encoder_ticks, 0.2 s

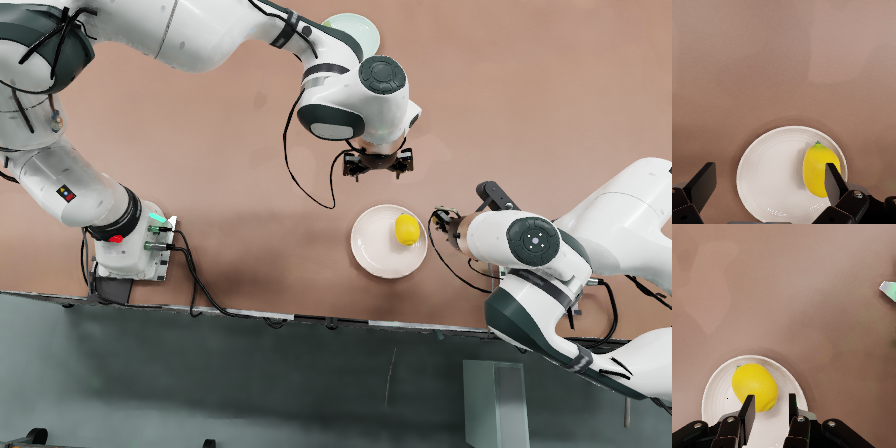R joints 48 -92 74 -171 62 100 100, -1 -250 168, 32 8 -95, -62 -74 -27, 32. L joints -39 21 -44 -113 18 132 -99, 112 -88 189, 1 -8 -100, 12 -99 8, 88. Camera -282 -19 1026, 31 2 -95, 8 -100 1
2599,1005,2891,101,2754,3188,3181,32,1599,2283,1548,763,2247,3546,926,88

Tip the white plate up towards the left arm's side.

2597,1065,2999,174,2820,3237,3332,32,1468,2427,1608,904,2333,3533,826,88
